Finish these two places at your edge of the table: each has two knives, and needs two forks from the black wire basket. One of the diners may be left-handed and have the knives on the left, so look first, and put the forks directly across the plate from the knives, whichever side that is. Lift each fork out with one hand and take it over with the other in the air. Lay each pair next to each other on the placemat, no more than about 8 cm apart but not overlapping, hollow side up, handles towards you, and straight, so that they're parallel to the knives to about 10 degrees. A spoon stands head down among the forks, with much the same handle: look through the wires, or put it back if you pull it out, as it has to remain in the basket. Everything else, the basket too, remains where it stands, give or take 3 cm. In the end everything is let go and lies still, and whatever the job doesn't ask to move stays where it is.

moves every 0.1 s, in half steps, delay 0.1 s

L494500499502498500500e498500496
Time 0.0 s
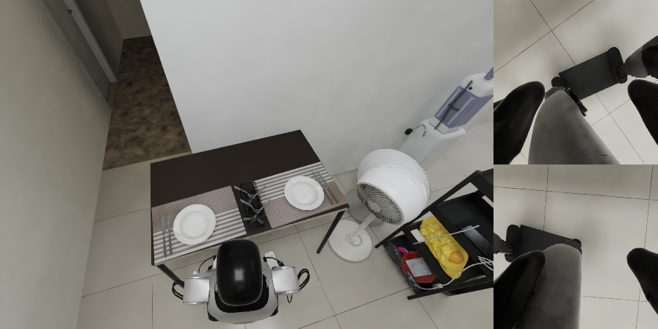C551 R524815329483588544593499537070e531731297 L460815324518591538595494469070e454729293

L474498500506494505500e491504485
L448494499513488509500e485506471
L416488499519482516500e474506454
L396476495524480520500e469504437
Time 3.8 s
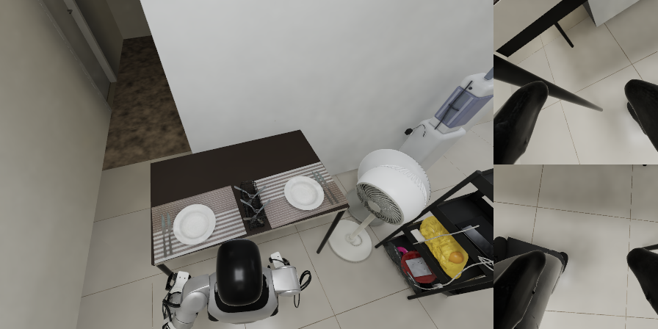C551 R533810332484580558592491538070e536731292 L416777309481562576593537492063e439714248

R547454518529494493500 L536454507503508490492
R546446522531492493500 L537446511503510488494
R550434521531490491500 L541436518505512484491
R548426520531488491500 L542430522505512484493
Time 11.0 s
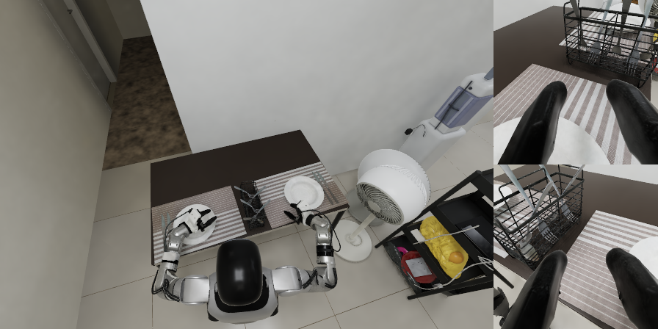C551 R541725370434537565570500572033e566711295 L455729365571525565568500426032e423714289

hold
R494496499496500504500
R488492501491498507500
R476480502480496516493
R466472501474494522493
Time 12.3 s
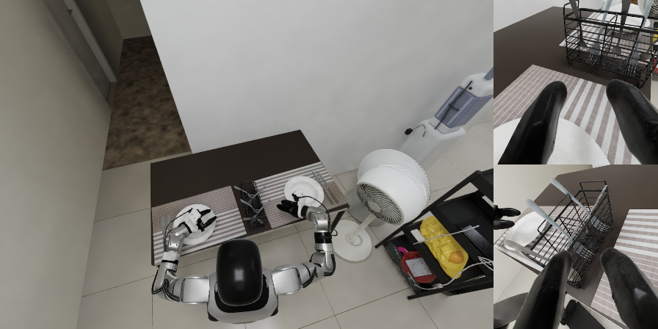C551 R531716371421538549561538569024e565705306 L455729365571525565568500426032e423714289

R486498503489496509500
R486500503489496509500
R486502503489498509500
R486502503491498507500
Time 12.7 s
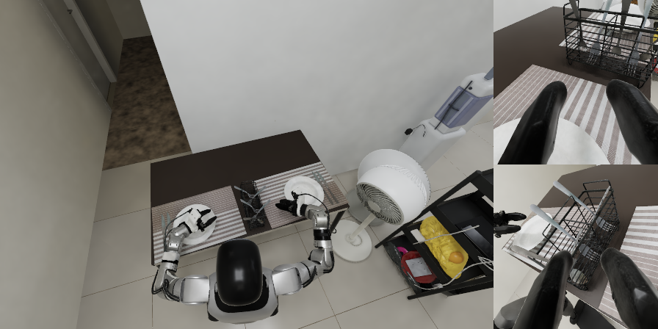C551 R529716371419537546559545567024e564705308 L455729365571525565568500426032e423714289

R488502503493498505500
R488502503493498505500
R486502503493498505500
R488500503495498506500
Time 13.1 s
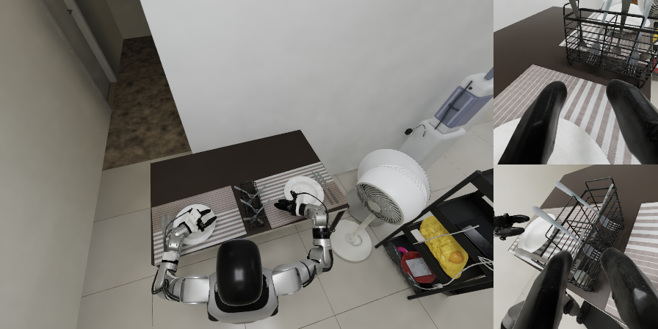C551 R528716372418537544557549566024e564705310 L455729365571525565568500426032e423714289

R490502503495498506500
R488502505493498505500
R488500503495498506500
R488500503493496505500
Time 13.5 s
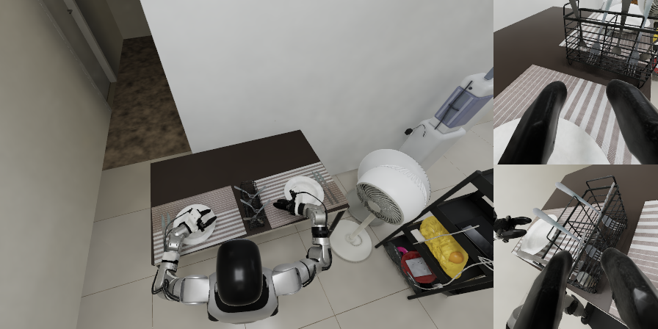C551 R527716372417536543556552564024e563705311 L455729365571525565568500426032e423714289

R488502503493498505500
R490502501493498505500
R490502501496498504500
R490500503498498504500
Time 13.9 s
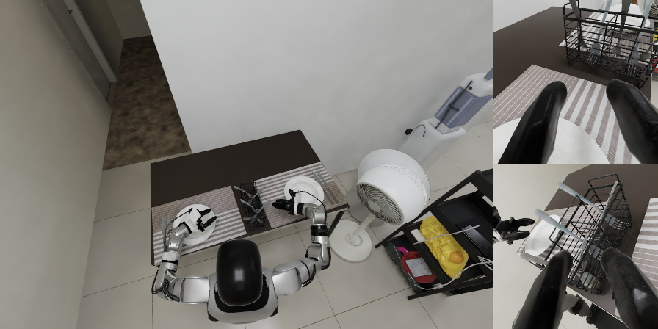C551 R526717372416535542555555563024e562705312 L455729365571525565568500426032e423714289

R490500503
R492500501
R494498501
R494498501
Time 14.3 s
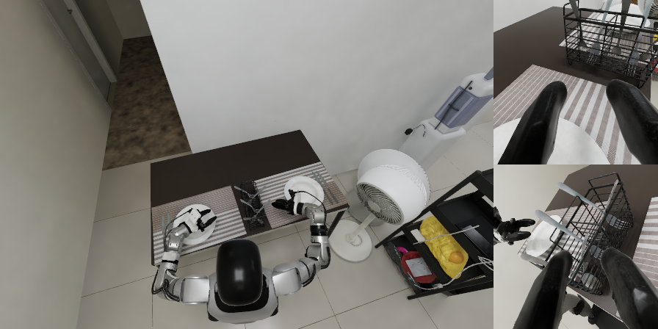C551 R525717372416535541554556563024e562705312 L455729365571525565568500426032e423714289

R494498501
R496498502
hold
hold
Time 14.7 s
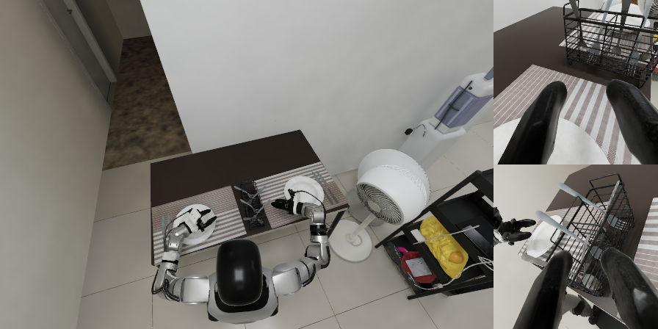C551 R525717373416535541553557563024e562705312 L455729365571525565568500426032e423714289

hold
hold
R496502502
R492504503
R485508509498500500500
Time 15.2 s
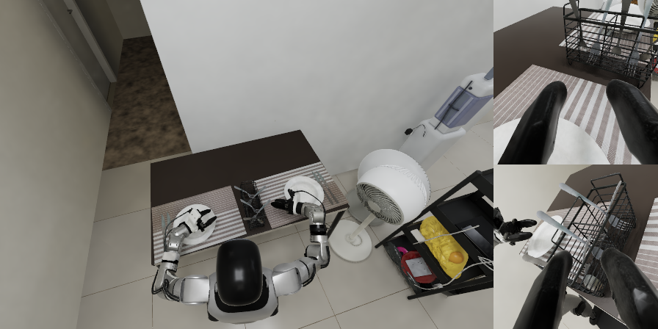C551 R524717373415534540553557563024e561705313 L455729365571525565568500426032e423714289

R479510512
R477514514
R477518512
R477518514498502500500
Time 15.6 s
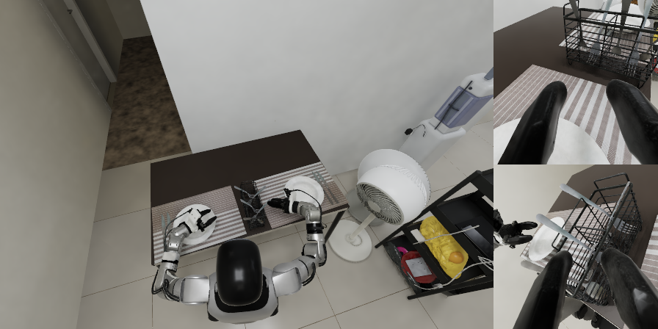C551 R520718374414533539552558563024e559706315 L455729365571525565568500426032e423714289

R481516512
R487512509
R493508507
R495504506500500496489
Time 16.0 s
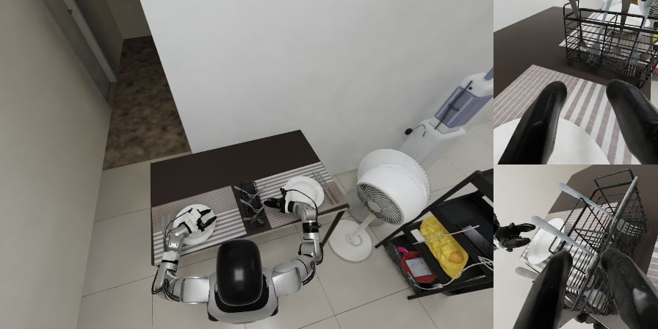C551 R516720376414533539551559562024e557708316 L455729365571525565568500426032e423714289

R498502504500500498489
R500504502500500498493
hold
hold
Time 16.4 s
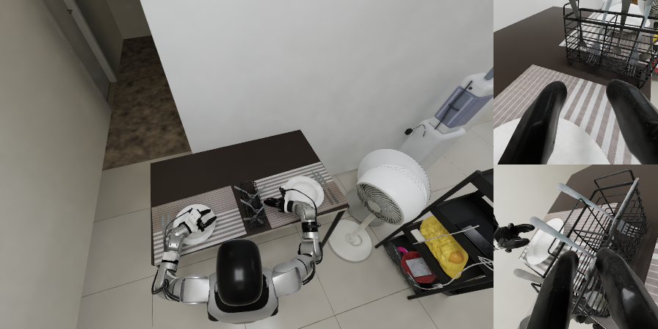C551 R516720377414533539552559562013e557708317 L455729365571525565568500426032e423714289

hold
hold
R500500500500500498487
R500498500500500500487
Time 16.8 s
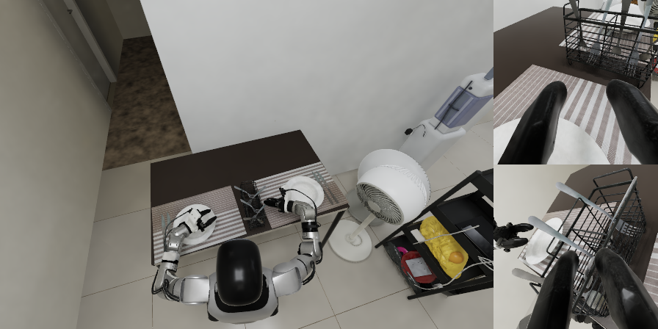C551 R516720377415534540552558562009e556708317 L455729365571525565568500426032e423714289

R502492500
R506486501
R514464503
R520444506
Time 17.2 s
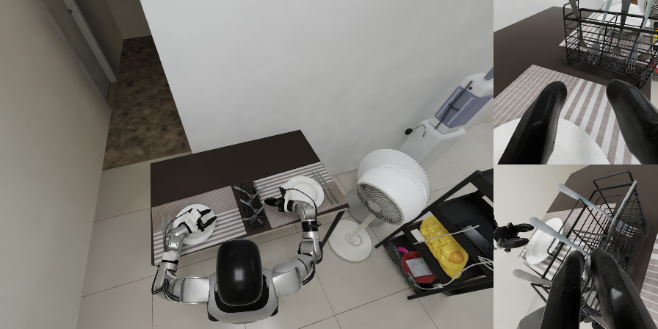C551 R516719377415534539552558563002e557706317 L455729365571525565568500426032e423714289

R526426506
R528418506
R532414507
R530418507
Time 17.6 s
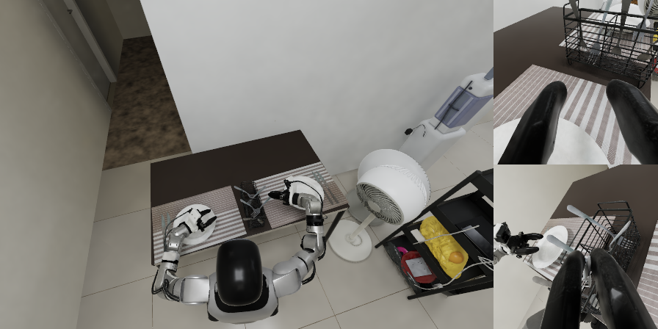C551 R520705379415534540552557564002e558698320 L455729365571525565568500426032e423714289

R532428507
R530438507494502499499
R524460504494502499499
R520476504494502499499
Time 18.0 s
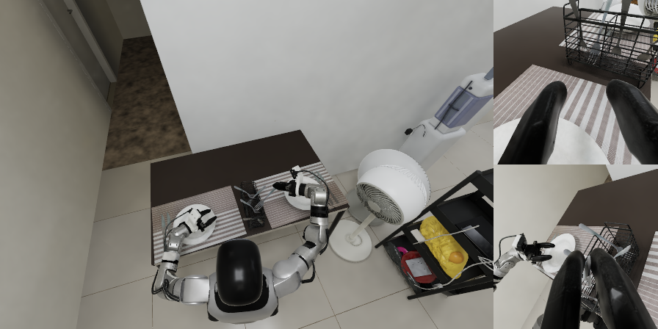C551 R524690380414533539551557564002e558687324 L455729365571525565568500426032e423714289

R512494501
R508500501
R506502501
R504500500
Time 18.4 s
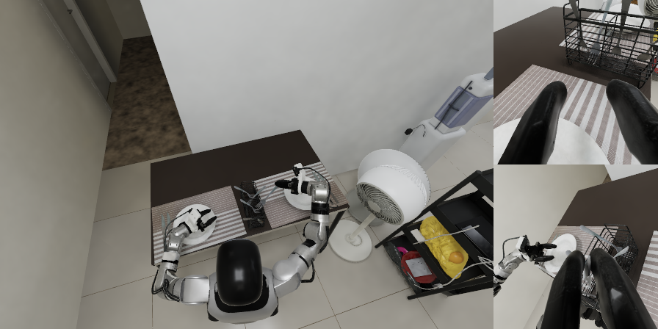C551 R526688380414534539552558563002e558683324 L455729365571525565568500426032e423714289

R504502500
R504500500
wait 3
R498498502504502498499
R494496501508502499499
R484486499518500498499
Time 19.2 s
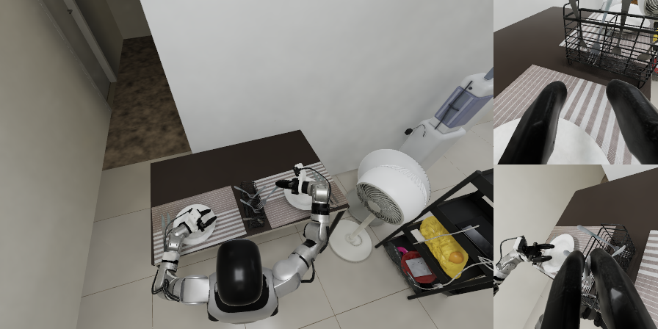C551 R527689381416535541554557562002e558684324 L455729365571525565568500426032e423714289

R476480498526498496499
R468474495535496495499
R466472495539498493499
R466472493543498494499
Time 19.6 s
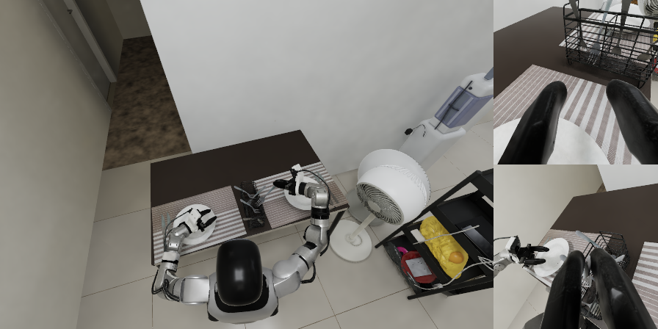C551 R523687381417532546556546569002e559688323 L455729365571525565568500426032e423714289

R467472491545498494499
R467476489545498494499 L502498500499502494500
R467476487547498494499 L504494500497504490500
R467478487547498494499 L508488501492508477500
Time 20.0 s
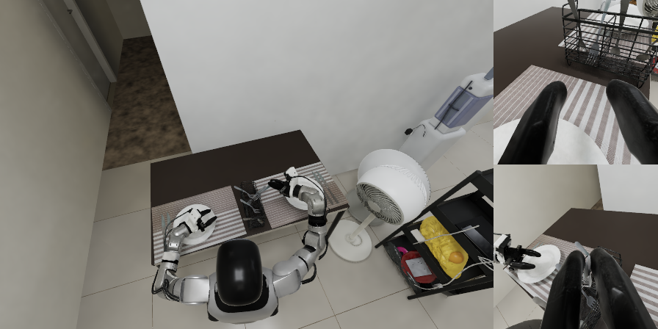C551 R518685379418524552557526578002e559696321 L456729365572524564567499426032e423714289

R467484485545498494499 L512484499489512469500
R469486485545500494499 L514482499485514461500
R471490485545500494499 L516480499486516459500
R473492484545500494499 L516476499484516456500
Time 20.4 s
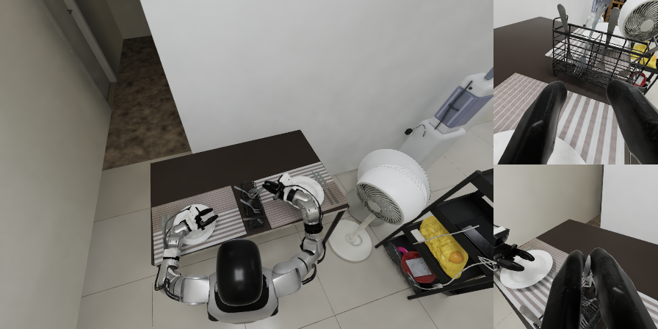C551 R512684376417514555556504583002e558703318 L458726365581514557559483421032e425714292

R473494484543500494499 L516476499484516456500
R474496482543500496499 L516474497484516456500
R472498481541500496499 L516474497484516456500
R470500481541500494499e496528478 L516474497484516456500
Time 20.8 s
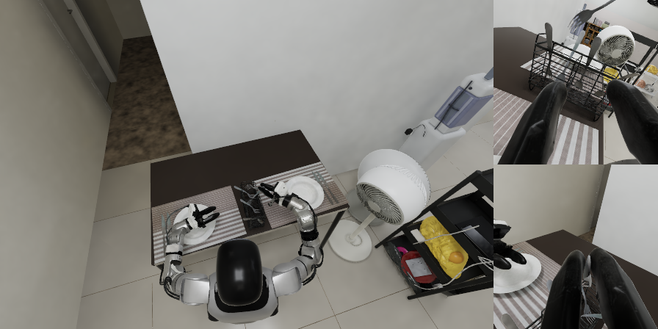C551 R508684374418503557556485582002e557709315 L461721365587499550546465418032e427715297

R470502481541500494499 L516472497484516456500
R470506479541498494499 L516472497484518458500
R470506477539498495499 L518472498486518459500
R472506477539498495499 L518472498486518459500
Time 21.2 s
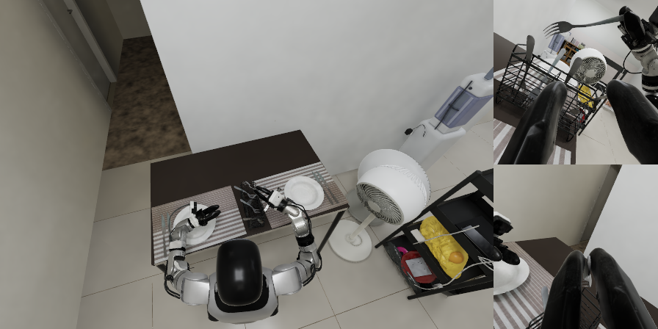C551 R503685370418492556555463575002e556714311 L465716365589479541525447419032e430715301

R470506477539498495499 L518472498486516459500
R470506477541498496499 L516472497486516459500
R470510477539500495499 L516470497486518459500
R472512477539500495499 L516470499486518457500
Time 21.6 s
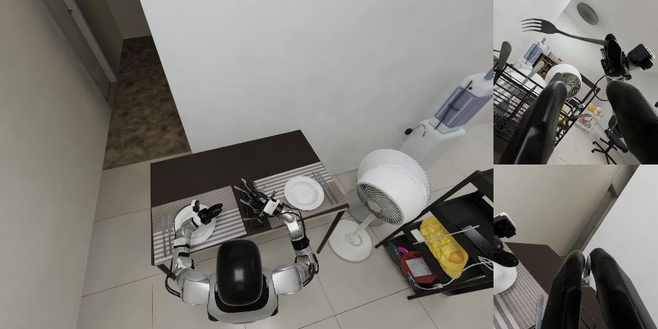C551 R499685367417481552553446565002e553719308 L468711364585460535503437422032e434716304

R470512477539500495499 L518470500486518457500
R470510477539498495499 L518472498486518457500
R470510477537498495499 L516470497486518459500
R477510484524498498499 L510480499490514473500
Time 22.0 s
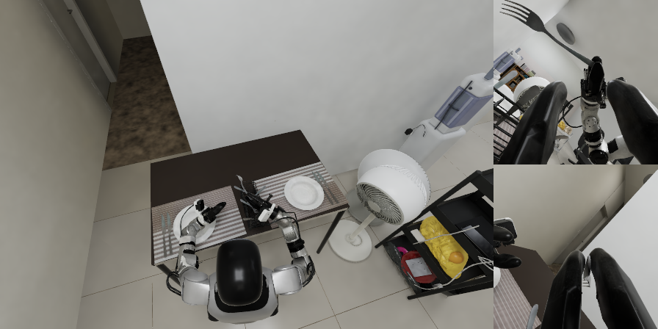C551 R494687364417471547552431550002e550722306 L471705364575442531479434428032e438717307

R477510484524498498499 L512480499492514473500
R478510482526498498499 L512482499492514473500
R479508484522498498499 L512484499492512475500
R479506484522498500499 L512484499492512477500
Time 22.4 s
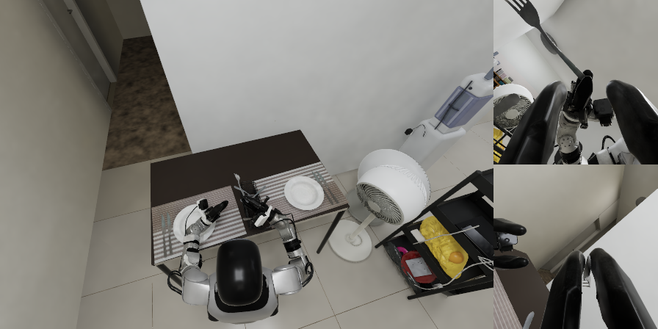C551 R491688362416466543551423539002e547723306 L472702364567432529463435433032e441717309

R477504484522498500499 L512484499492512475500
R477502484522498500499 L512486499494512477500
R479500484522498498499 L512486499494510479500
R479500486520498500499 L512486499494510479500
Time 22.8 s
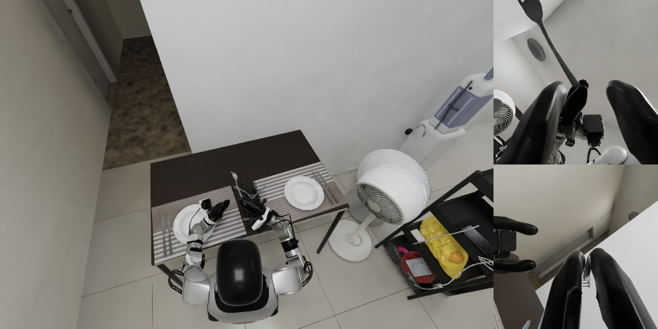C551 R489689360416461539550418528002e545724307 L473699364559425529451438438032e444718310

R479502486518496500499 L512486499496510482500
R481502486518496500499 L510490499496512482500
R483500488518496500499 L510492499495512484500
R483500488516498501499 L510492499495510484500
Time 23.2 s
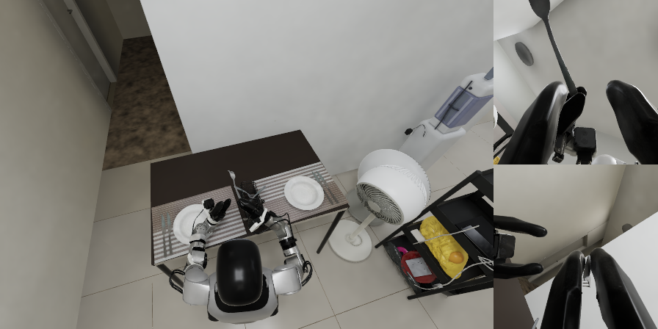C551 R487689359416458534550415519002e543724308 L474697364551419529442443442032e446718310

R483500488514498501499 L512492499495510486500
R485498489512498501499 L512492499495510486500
R487498491512498501499 L512492501495510486500
R489498491508498501499 L510494499497508490500
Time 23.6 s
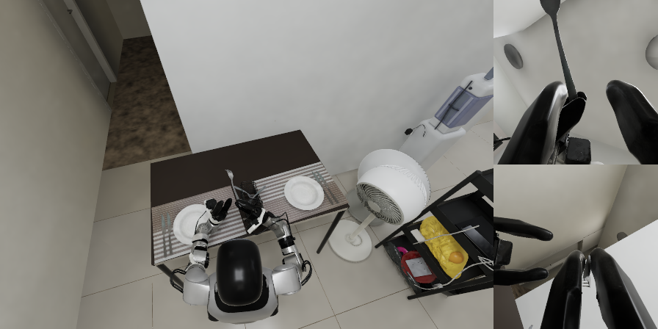C551 R485689358416456531549414512002e542724309 L475696364545416529435447446032e448718311

R489498491510498501499 L510494499497508490500
R489496491510498501499 L510492499497508488500
R489496493510496503499 L512494499497508490500
R491494493510498503499 L512494499497508490500
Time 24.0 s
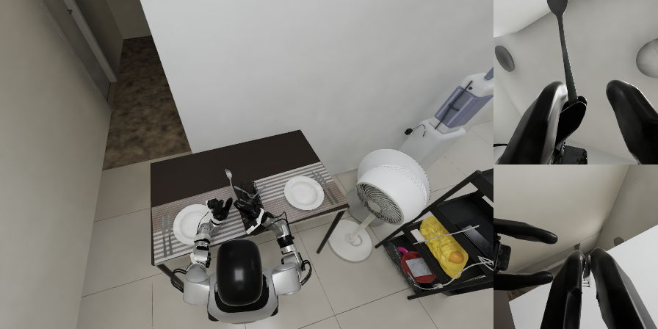C551 R483689357415455528549413507002e541724310 L475695365540413530430450448032e449718311

R491494493510498503499 L512494499497510488500
R489494491512498501499 L512494499497510488500
R489496493512498501499 L512494499497510488500
R489496493510498501499 L512494499497508490500
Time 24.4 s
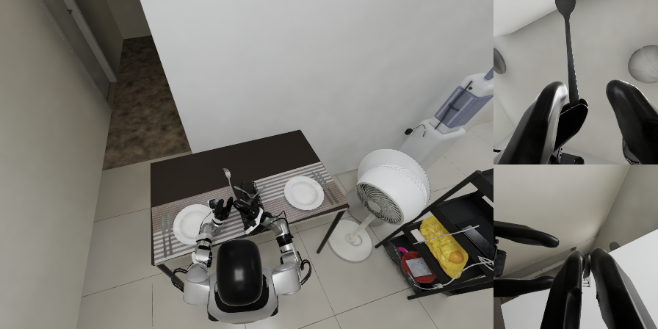C551 R482689357415453525548413502002e540724311 L475694365535411531426454451032e451718312

R491496493508498503499 L512494499499508492500
R493496493506498503499 L510496499498506496500
R493496493 L510498499500506498500
R495494493 L510500497
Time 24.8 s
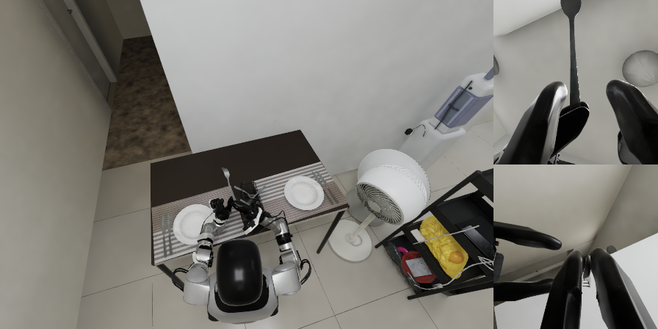C551 R481689357415453524548412498002e539724312 L475694365531410531423457453032e452718312

R495494493 L512500497
R497494494 L512500497
R497494494 L510500499
R496496496 L506500499
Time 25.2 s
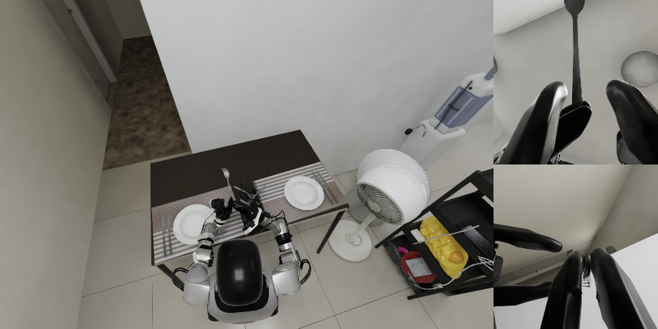C551 R481689357415452523549413498002e539724312 L476694365531410531422457454032e452718312

R498498498
hold
hold
hold
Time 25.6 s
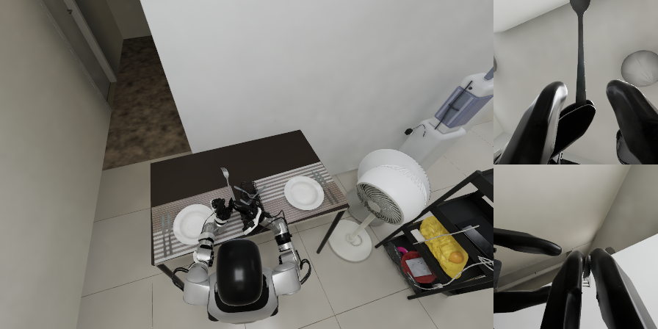C551 R481688356415452522549413498002e539724312 L477694365532410530422457454032e452718313

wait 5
L502496502
L504492502
L505484507502500496500
L503476508507500493500
L505472510507500491500
L505476510505500492500
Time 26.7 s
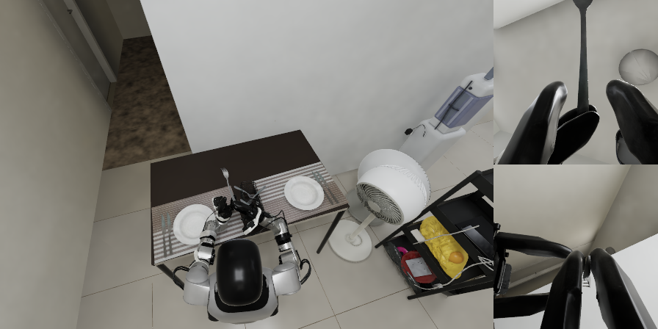C551 R481688356415452522549413498002e539724312 L479690366531409527421460455032e454716314

L507476511
L505474510
L501476510
L499476506
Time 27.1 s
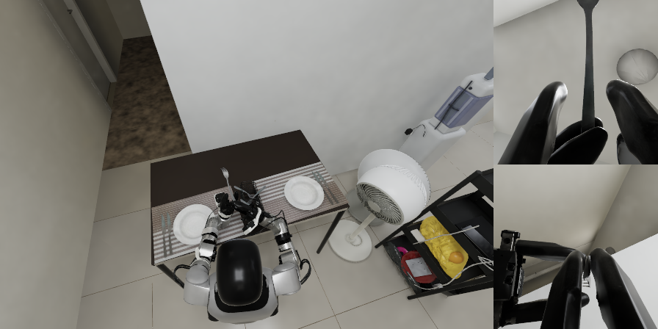C551 R481688356415452522549413498002e539724312 L481687367530408526420461455032e455714316

L498484504
L496488502
L496492500502500496467
L496494500502500496467
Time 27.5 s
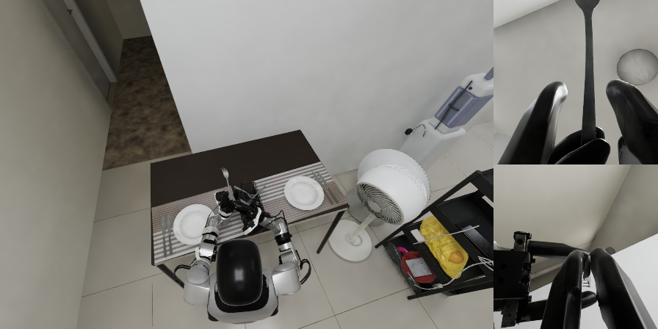C551 R481688356415452522549413498002e539724312 L481685368529408526420462454025e456714317

L496496500500500498482
L496498500500500500493
L498498500500500500493
L496500500500500498493
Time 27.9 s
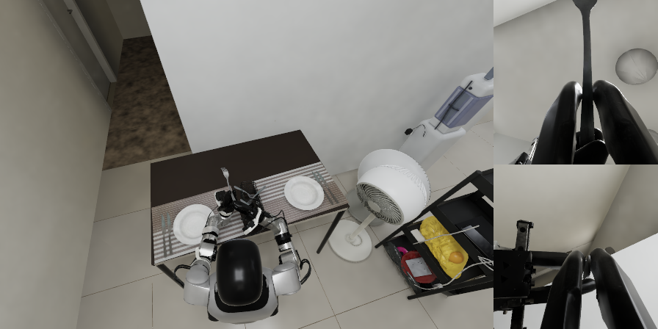C551 R481688356416451522550413498002e539724312 L481684368529408526420462454008e456714317

hold
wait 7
R500500498500500500521
R502502498500500500521
R504502498500500500515
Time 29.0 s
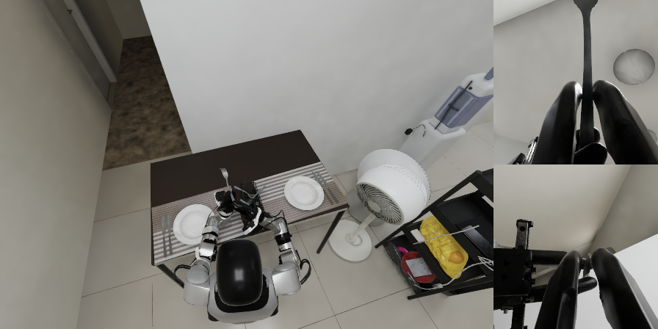C551 R481688356415452522549413498007e539724312 L480684368527407525419464454008e456714317

R506504499 L504502502
R516508497
R526514496 L502500500500500504493
R533516495498500504500
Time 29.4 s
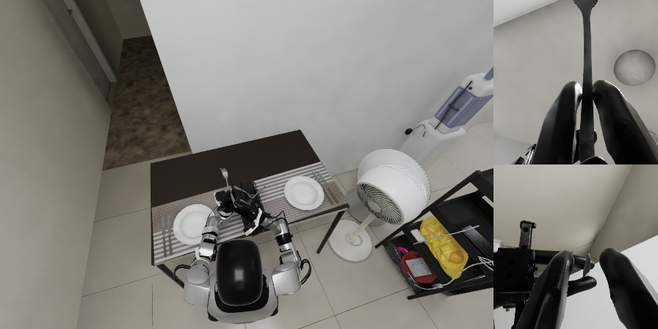C551 R482689355415452522548413498021e540724311 L480684368528407526419463454008e456714317

R524510496
R522506498491498509500 L492504495497498508493
R522506500483496515500 L487506491497496516493
R522506500474492522500 L481504484496494526493
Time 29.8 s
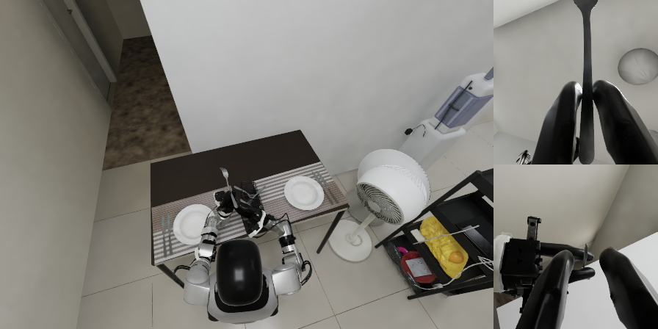C551 R486691354416450522551414501021e542724309 L480685368532409527421459454008e454715315

R518506500468488525500 L479500482497492532493
R516506501463486529500 L479506482497492534493
R516506501463486531500 L481510484497492534493
R516508503463486531506 L483518488493492534493
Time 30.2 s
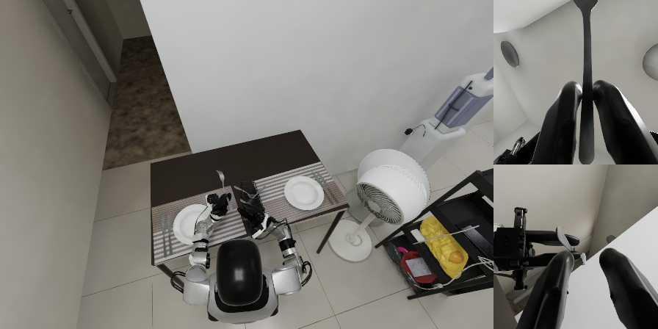C551 R489692354423443527563424519021e542726306 L476687366547418532434443452008e448720309

R514508503463486529506 L483520488493492534493e482512474
R514508505461486529505 L485522491493492532493e486510477
R514506505461486529500 L487528493493490532493
R516504503463486531500 L488532495491490531493
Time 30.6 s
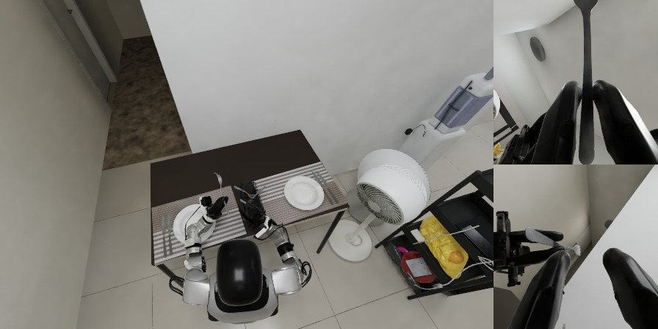C551 R492693355431437534572443539028e542727303 L474691364561430538448429452008e444721305

R516504505463486529500 L488532497491490531493
R514504505463486529500 L490532497491490529493
R514504505463486529500 L490532497491490529493
R514506505463486529500 L490532499492490527493
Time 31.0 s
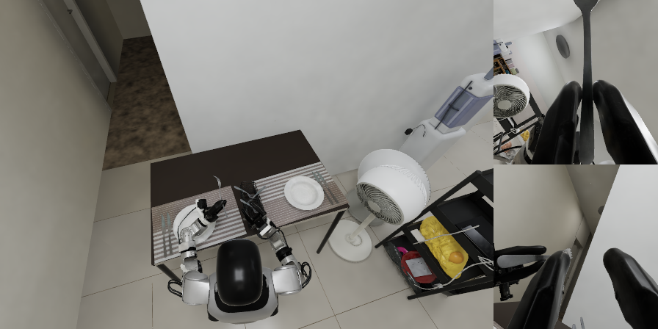C551 R495694356438434542576463553028e542728300 L473696363570443544463419453008e441722302

R514506505463486529500 L490534501492490527493
R512506503463484529500 L492534501492490527493
R512506503465484529500 L492536501492490527493
R512506503465484529500 L490534501492490525493
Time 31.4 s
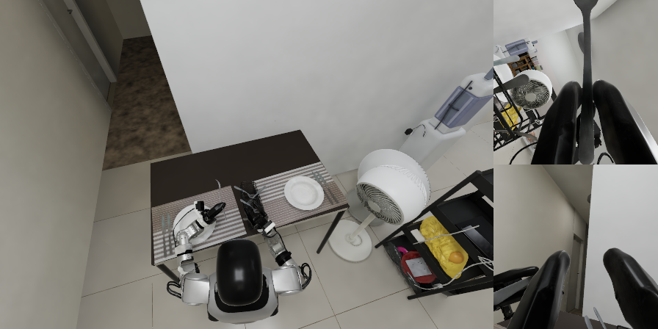C551 R498694358448434554576494565028e543728296 L472703363576460551482412457008e438722299

R512506505465486529500 L490536501490490525493
R512506505463486529500 L490536503490490525493
R512506505463486529500 L490534503490490525493
R512506503463484527500 L490536503490488525493
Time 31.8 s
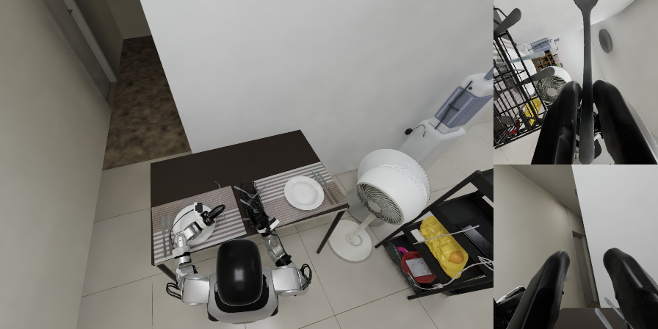C551 R501695359455438564569521569028e545728294 L471709364579474556498408461008e437722297

R512506503465484527500 L490536501490488525493
R510506503468486525500 L490536503492488525493
R510506503470488525500 L490534505492490525493
R508506501472488522500 L490536505490488527493
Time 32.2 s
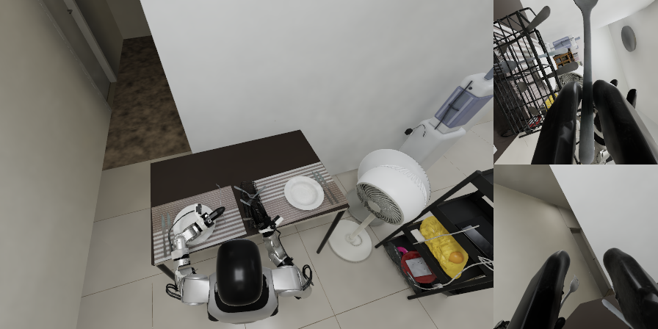C551 R504696360459444573558546567028e547728291 L470715364578489561513407467008e436723295

R508506501474490520500 L492540503488488527493
R506504501478490518500 L492538501488490525493
R506504501481492514500 L494536503488490525493
R508504501483494513500 L494538503488490525493
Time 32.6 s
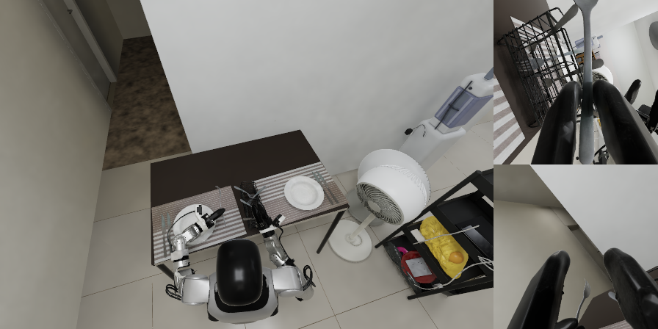C551 R505697361461451578547562563028e548727290 L469721365575506566530408474008e436723294

R508504499485496511500 L494538501488490525493
R506502499487496509500 L494540501488490525493
R506502499489496507500 L496540502488490527493
R504502498492498505500 L496538502488490527493
